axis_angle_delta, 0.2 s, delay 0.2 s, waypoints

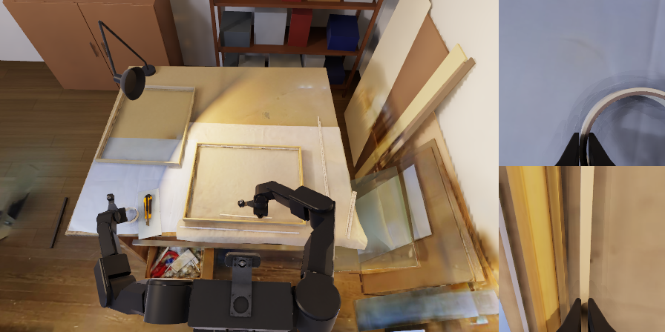R 437 -64 28, -25 0 -97, 97 -3 -25, 4. L 416 605 36, 43 12 -89, 27 -96 0, 6. Camera -96 -19 1330, 53 1 -85, 3 -100 1

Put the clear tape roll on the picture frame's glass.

right position: -0.8 0.4 -0.8; rotation: 0.43 0.73 0.53 1.2; gripper: 0.0
left position: 2.1 -3.9 5.0; rotation: 0.30 -0.94 -0.16 3.3; gripper: 0.0
